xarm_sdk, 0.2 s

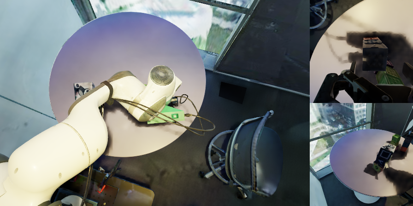R 560 -252 196, -1 -1 -100, -37 93 -1, 87. Camera 321 -304 1051, 28 9 -95, 30 -95 0
arm.set_servo_cartesian([559.8, -252.1, 196.4, -179.6, -0.5, -158.3])
arm.set_gripper_position(843)

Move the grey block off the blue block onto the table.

arm.set_servo_cartesian([561.8, -251.7, 166.2, -179.6, -0.6, -158.3])
